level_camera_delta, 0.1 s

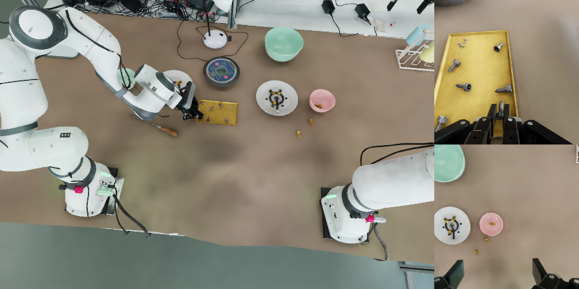R 595 535 698, -1 100 -2, 99 0 -13, 88. L -68 1023 595, 64 76 -13, -19 0 -98, 12. Camera 1044, 1 92 40, 100 -1 0

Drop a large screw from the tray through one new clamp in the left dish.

L492465513497497513488
